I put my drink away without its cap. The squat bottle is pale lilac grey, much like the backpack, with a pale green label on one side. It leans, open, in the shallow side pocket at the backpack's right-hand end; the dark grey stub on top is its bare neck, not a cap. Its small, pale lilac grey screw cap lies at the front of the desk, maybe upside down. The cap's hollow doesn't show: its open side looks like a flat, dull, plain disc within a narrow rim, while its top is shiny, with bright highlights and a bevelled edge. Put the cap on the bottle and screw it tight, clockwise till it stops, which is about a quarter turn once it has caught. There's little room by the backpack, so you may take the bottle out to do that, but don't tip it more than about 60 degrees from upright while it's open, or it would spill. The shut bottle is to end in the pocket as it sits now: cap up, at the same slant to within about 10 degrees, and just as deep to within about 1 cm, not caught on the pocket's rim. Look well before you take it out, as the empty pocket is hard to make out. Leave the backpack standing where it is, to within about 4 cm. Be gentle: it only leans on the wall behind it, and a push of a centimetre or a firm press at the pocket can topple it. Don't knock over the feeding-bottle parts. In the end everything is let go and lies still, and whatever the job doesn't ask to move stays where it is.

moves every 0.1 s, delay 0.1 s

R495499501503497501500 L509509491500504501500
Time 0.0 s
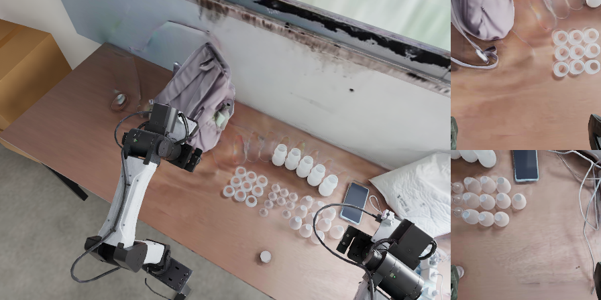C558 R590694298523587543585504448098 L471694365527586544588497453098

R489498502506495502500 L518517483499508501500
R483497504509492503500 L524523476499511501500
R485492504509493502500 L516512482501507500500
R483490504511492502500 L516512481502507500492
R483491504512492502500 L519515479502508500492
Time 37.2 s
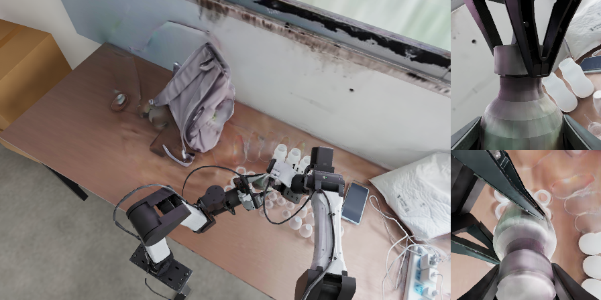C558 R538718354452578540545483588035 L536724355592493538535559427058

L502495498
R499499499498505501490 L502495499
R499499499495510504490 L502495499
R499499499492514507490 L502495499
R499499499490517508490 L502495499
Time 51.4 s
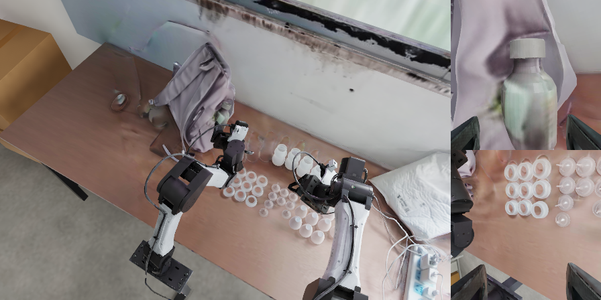C558 R553714344451577541567563462058 L499731422483504598588546514065

L504489496
L502493498
L500498499
hold
hold
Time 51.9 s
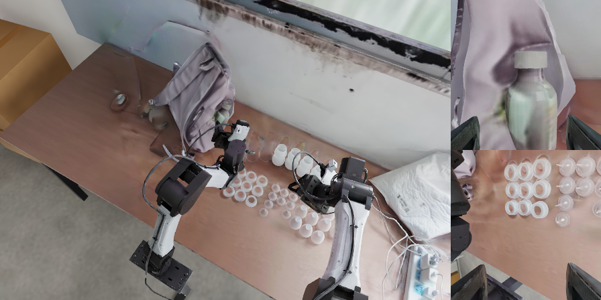C558 R553714344451577541567563462058 L500728420483502599589544514065

hold
hold
hold
hold
hold
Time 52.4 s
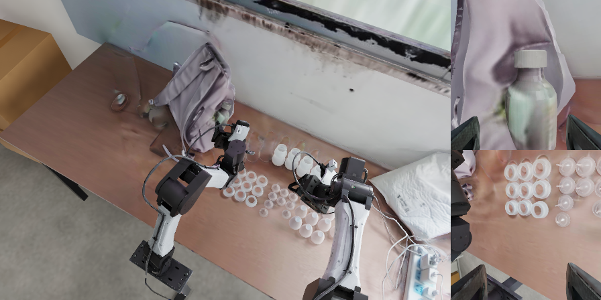C558 R553714344451577541567563462058 L500728420483502599589544514065

hold
hold
hold
hold
hold
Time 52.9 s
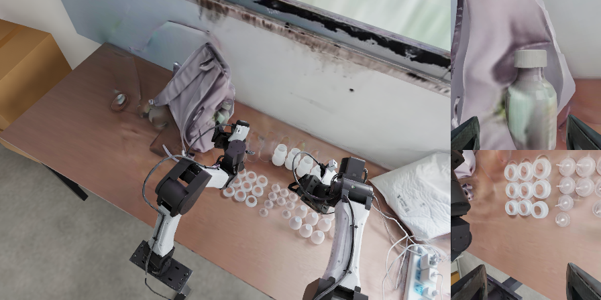C558 R553714344451577541567563462058 L500728420483502599589544514065

done
